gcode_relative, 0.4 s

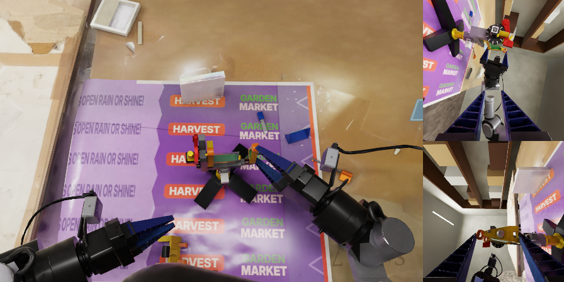R 389 -51 181, 52 85 4, 5 2 -100, 76. L 213 91 209, 64 -75 -16, 27 2 96, 32. Camera 153 -4 862, 34 7 -94, 21 -98 0

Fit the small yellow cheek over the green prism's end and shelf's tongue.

T1 G91 G1 X-3.0 Y9.8 Z-1.0 A0.2 B0.0 C-0.2 S34.9
T2 G91 G1 X0.0 Y0.0 Z0.0 A0.0 B0.0 C0.0 S32.4
